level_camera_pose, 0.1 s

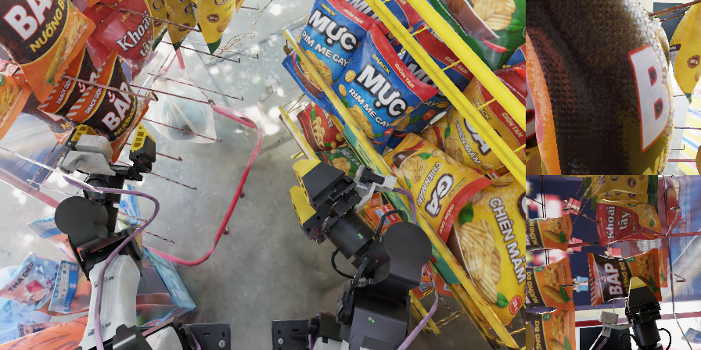R 65 537 183, -64 7 76, 3 100 -6, 94. L -249 595 302, 11 -14 98, 99 -3 -11, 81. Camera 1427, 2 94 34, 100 -2 0
R516634296436507576503600494094 L438649326511486598599497489081

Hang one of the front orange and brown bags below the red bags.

L438647328510485598599499489081
